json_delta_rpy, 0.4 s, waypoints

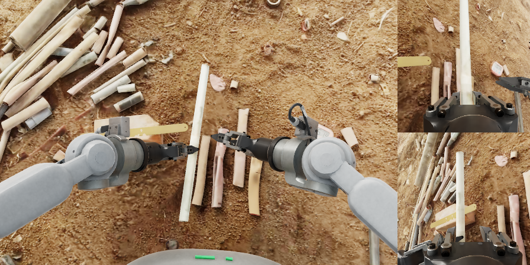R 456 18 227, 31 66 -69, 1 -72 -69, 44. L 435 86 188, 34 -59 -73, -3 -78 62, 22. Camera 125 35 1239, 32 3 -95, 11 -99 0

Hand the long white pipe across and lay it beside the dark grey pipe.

{"right": {"position": {"x": 3.4, "y": 11.7, "z": 3.7}, "rotation": {"roll": 1.2, "pitch": 0.2, "yaw": -0.3}}, "left": {"position": {"x": -1.2, "y": -10.8, "z": 5.4}, "rotation": {"roll": -1.5, "pitch": 0.4, "yaw": 1.5}, "grip": 0.00}}
